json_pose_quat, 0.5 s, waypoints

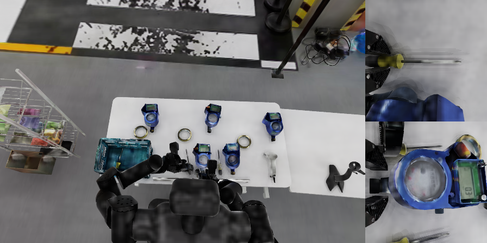R 294 -95 47, 49 14 -86, 2 -99 -15, 43. L 312 -15 21, 5 -45 -89, 14 -88 45, 20. Camera 18 45 1450, 40 -1 -92, 3 -100 2
{"right": {"position": [0.294, -0.095, 0.047], "rotation": [0.076, -0.964, 0.009, -0.254], "gripper": 0.043}, "left": {"position": [0.312, -0.015, 0.021], "rotation": [0.231, 0.970, 0.076, 0.009], "gripper": 0.020}}

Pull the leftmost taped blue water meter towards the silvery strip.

{"right": {"position": [0.271, -0.126, 0.103], "rotation": [0.050, -0.962, -0.041, -0.264]}, "left": {"position": [0.313, -0.016, 0.030], "rotation": [0.232, 0.970, 0.075, 0.009], "gripper": 0.034}}
